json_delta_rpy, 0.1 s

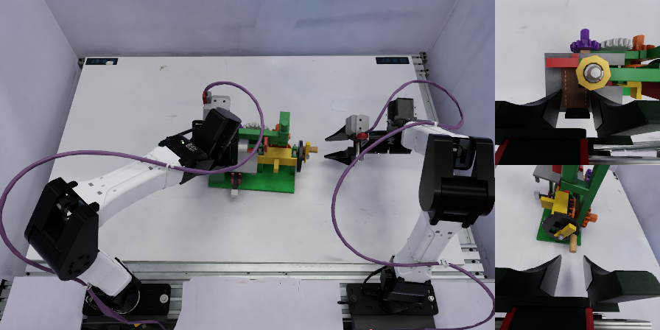R 366 -188 102, 16 95 -26, 96 -9 25, 43. L 337 94 141, 71 -6 -70, -9 -100 1, 55. Camera -155 3 955, 48 2 -88, 0 -100 -2

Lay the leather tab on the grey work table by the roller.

{"right": {"grip": 0.52}, "left": {"grip": 0.17}}
